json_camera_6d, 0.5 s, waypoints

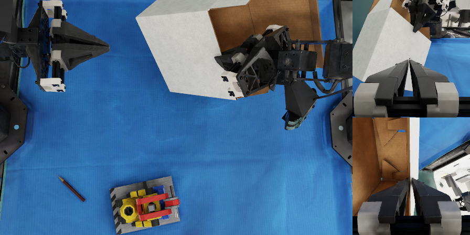R 88 -110 585, -63 -15 77, -65 65 -41, 3. L -131 -123 542, 99 -2 12, 4 98 -20, 0. Camera 789, 2 -20 -98
{"right": {"position": [0.088, -0.110, 0.585], "rotation": [0.436, 0.750, 0.498, -0.647, 0.646, -0.405], "gripper": 0.003}, "left": {"position": [-0.131, -0.123, 0.542], "rotation": [0.112, -0.203, -0.973, 0.042, 0.979, -0.199], "gripper": 0.000}}

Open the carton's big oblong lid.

{"right": {"position": [0.072, -0.090, 0.561], "rotation": [0.714, 0.609, 0.346, -0.584, 0.790, -0.185], "gripper": 0.000}, "left": {"position": [-0.130, -0.123, 0.540], "rotation": [0.110, -0.200, -0.974, 0.042, 0.980, -0.197], "gripper": 0.000}}
